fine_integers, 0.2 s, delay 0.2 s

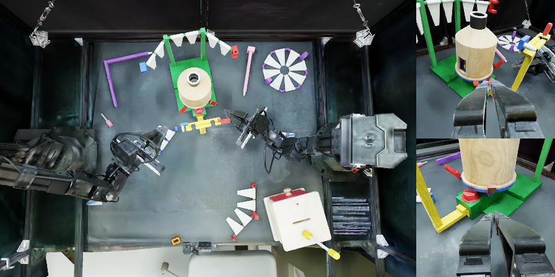R 136 -77 68, 55 81 -18, 83 -56 1, 0. L 68 116 174, 75 -63 -20, -61 -77 16, 0. Camera -20 6 857, 9 -2 -100, -1 -100 2
13579,-7729,6786,-17963,-9678,-15105,0,6779,11600,17383,20199,-5616,15508,0

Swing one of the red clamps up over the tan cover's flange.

13582,-7723,6806,-17957,-9659,-15105,0,8185,13718,15200,20463,-6172,17011,0
